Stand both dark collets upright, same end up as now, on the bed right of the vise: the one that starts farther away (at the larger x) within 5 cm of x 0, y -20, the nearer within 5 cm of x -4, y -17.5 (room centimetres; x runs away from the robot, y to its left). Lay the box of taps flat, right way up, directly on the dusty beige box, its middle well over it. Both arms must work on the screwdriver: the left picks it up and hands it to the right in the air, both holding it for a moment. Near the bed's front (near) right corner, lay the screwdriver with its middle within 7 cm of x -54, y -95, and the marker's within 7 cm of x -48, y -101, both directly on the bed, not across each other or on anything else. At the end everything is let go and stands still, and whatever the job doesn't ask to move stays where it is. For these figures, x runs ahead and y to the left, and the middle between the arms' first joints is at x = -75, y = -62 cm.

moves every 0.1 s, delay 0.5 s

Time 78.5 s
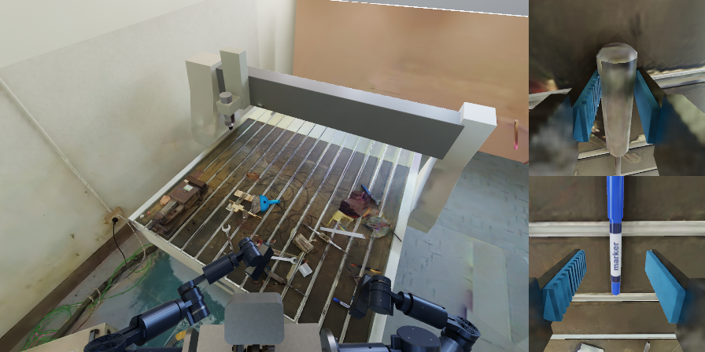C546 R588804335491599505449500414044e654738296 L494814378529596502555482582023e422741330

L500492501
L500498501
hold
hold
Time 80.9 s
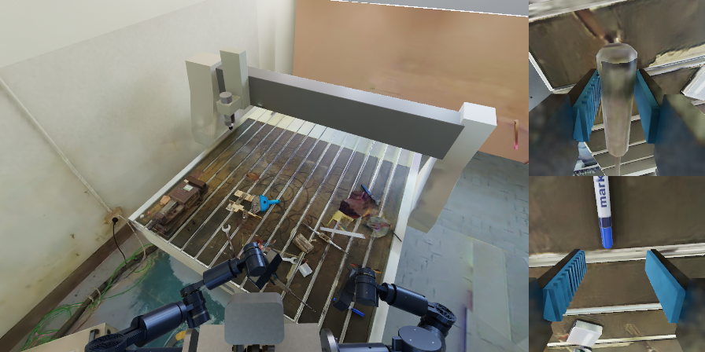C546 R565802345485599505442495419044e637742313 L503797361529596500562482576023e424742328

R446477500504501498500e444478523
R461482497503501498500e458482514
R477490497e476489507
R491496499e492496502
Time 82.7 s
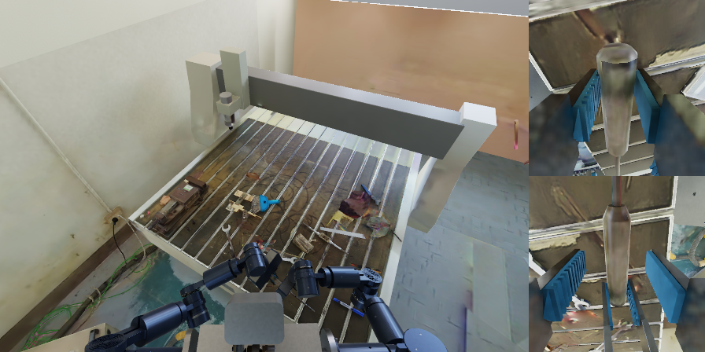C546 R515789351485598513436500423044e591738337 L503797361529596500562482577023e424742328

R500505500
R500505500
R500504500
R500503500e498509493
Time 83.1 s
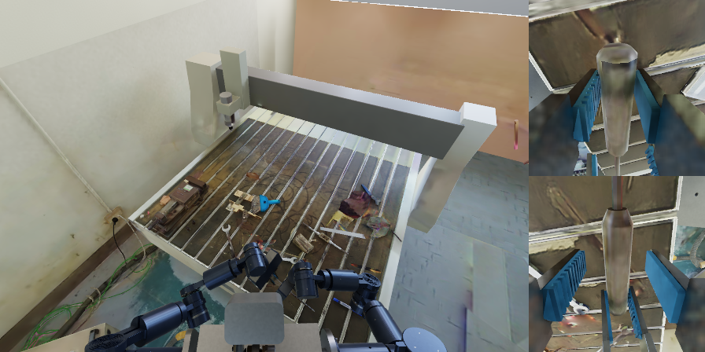C546 R514793351485598513436500423045e590743334 L503797361529596500562482577023e424742328

R501503500e497510493
R500503500
R500503500
R500503500
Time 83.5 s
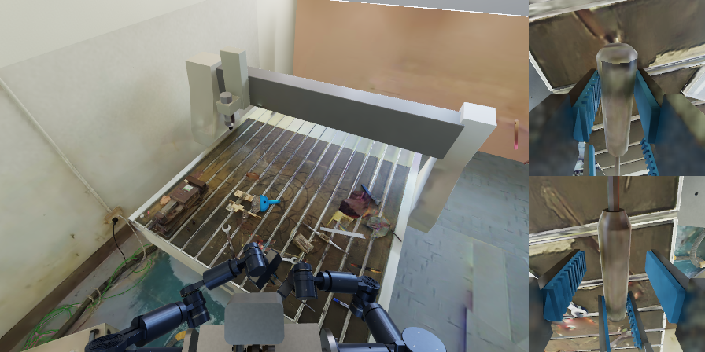C546 R514794351484598513436500423044e590745333 L503797361529596500562482577023e424742328

R500502500
R500502500
R500502500
R500502500
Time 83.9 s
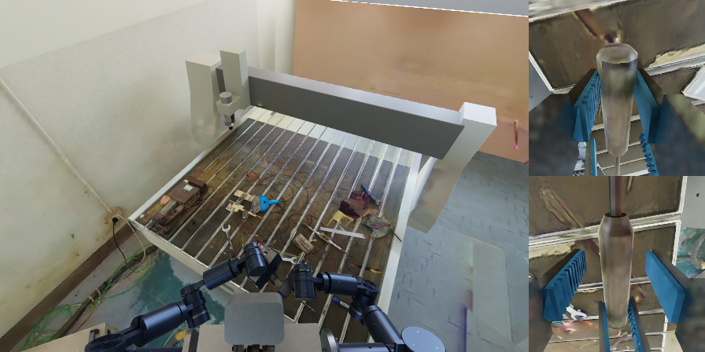C546 R514795351485598513436500423045e589747331 L503797361529596500562482577023e424742328

R500502500e499505496
R500503500e499506495
R500503500
hold
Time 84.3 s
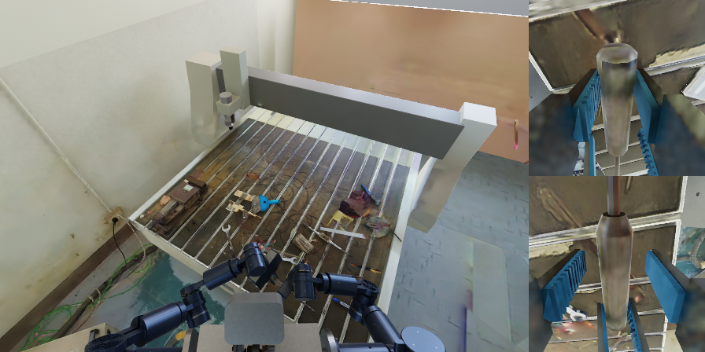C546 R514796351484598513436500423045e589748330 L503797361529596500562482577023e424742328

R500501500
R500502500
hold
R500500500500499500460
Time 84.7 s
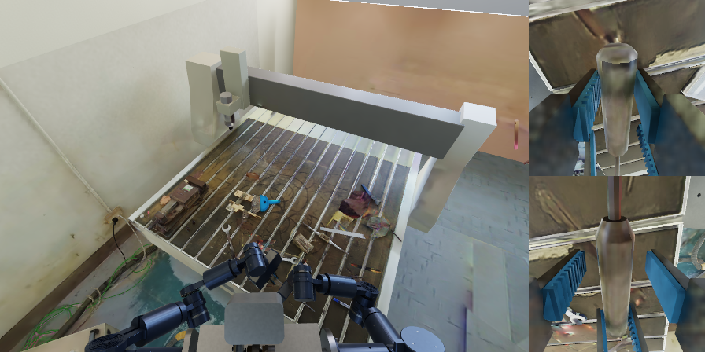C546 R514797351485598513436500423045e589749330 L503797361529596500562482577023e424742328

R500500500500499500460
R500500501500500500474
R500500500500500500478
R500500500500500500478
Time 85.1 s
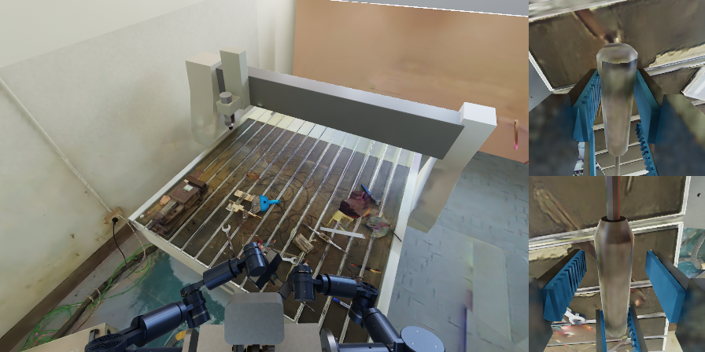C546 R514798351485598513436500423045e589749329 L503797361529596500562482577023e424742328

R500500500500500500478
hold
hold
hold
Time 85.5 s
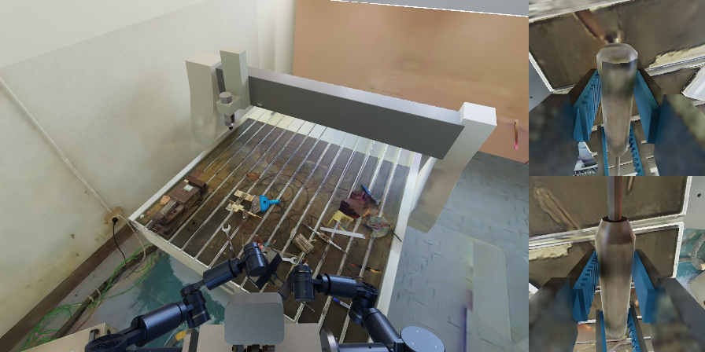C546 R514798351484598513436500423023e589749329 L503797361529596500562482577023e424742328

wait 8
L500500500500500500521
L500500500500500500520
L500500500500500500512
hold
hold
hold
L498495500
L496489501
L495487501
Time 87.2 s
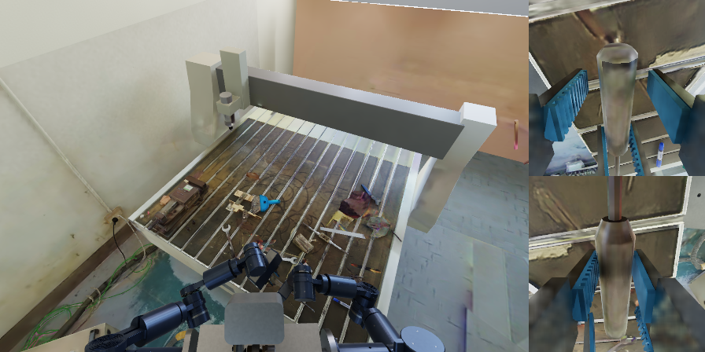C546 R514798351484598513436500423023e589749329 L503797361529596500562482577043e424742328

L496487500
L496487500
L496487501
L496487501
L496487500
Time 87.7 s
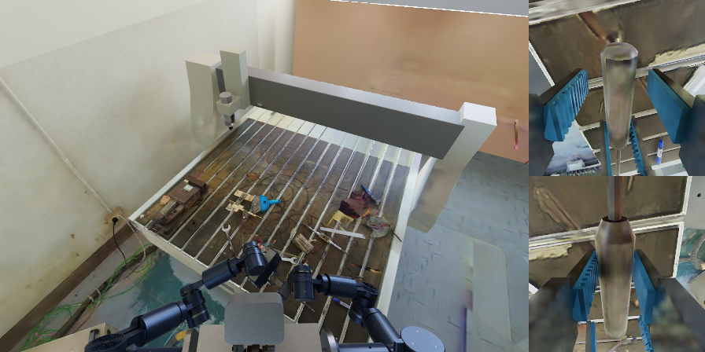C546 R514798351484598513436500423023e589749329 L501793361529596500562482577043e423741329

L498493500
hold
hold
hold
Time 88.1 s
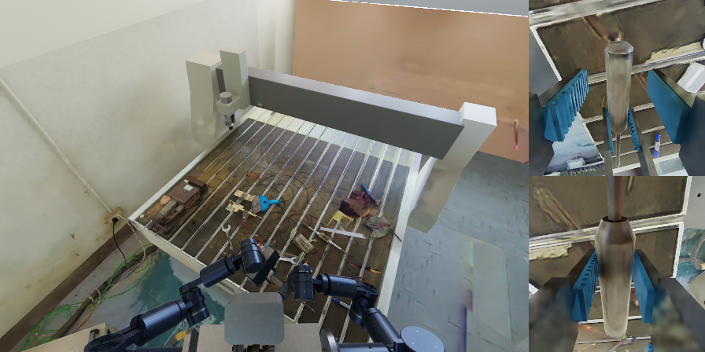C546 R514798351484598513436500423023e589749329 L500787361529596500562482577043e423740330

R505503497499499501490e506505496
R519508489498497502490e520517485
R539514480498496503490e536528469
R556517472498495503490e549534454
